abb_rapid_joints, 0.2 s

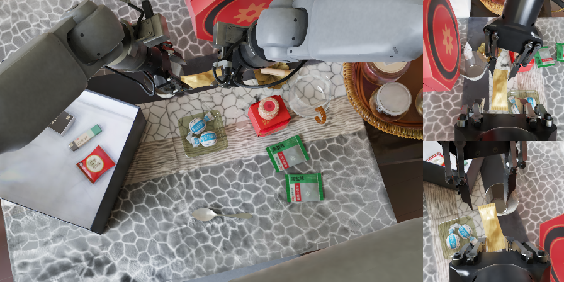R joints 29 52 -103 87 69 -20 -13, 511 -119 160, 20 34 -92, 94 -34 8, 30. L joints -14 -70 72 -68 -41 24 44, 519 -63 192, -3 -47 -88, -100 7 0, 55. Camera 124 11 1200, 24 -8 -97, -31 -95 0
T_ROB_R: MoveAbsJ [29.3,52.3,-103.4,87.0,68.8,-20.3,-12.8], vmax, fine, tool0;
T_ROB_R: g_MoveTo 30.4;
T_ROB_L: MoveAbsJ [-14.1,-69.6,71.9,-68.4,-40.6,24.0,44.3], vmax, fine, tool0;
T_ROB_L: g_MoveTo 54.6;

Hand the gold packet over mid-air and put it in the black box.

T_ROB_R: g_MoveTo 9.4;
T_ROB_L: MoveAbsJ [-12.5,-71.4,72.3,-66.1,-40.4,23.1,43.7], vmax, fine, tool0;
T_ROB_L: g_MoveTo 54.1;
